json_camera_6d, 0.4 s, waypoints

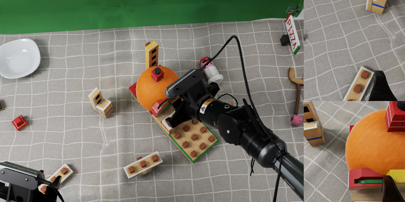R 59 -9 858, -47 -23 85, 76 -59 26, 25. L -218 165 749, 19 -35 92, 96 26 -10, 34. Camera 929, 0 -38 -92
{"right": {"position": [0.059, -0.009, 0.858], "rotation": [-0.447, -0.772, -0.453, 0.764, -0.592, 0.256], "gripper": 0.025}, "left": {"position": [-0.218, 0.165, 0.749], "rotation": [0.204, -0.898, -0.390, 0.960, 0.263, -0.102], "gripper": 0.034}}

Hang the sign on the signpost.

{"right": {"position": [0.059, -0.009, 0.859], "rotation": [-0.446, -0.768, -0.460, 0.764, -0.595, 0.251], "gripper": 0.038}, "left": {"position": [-0.218, 0.165, 0.749], "rotation": [0.205, -0.898, -0.390, 0.960, 0.263, -0.101], "gripper": 0.033}}
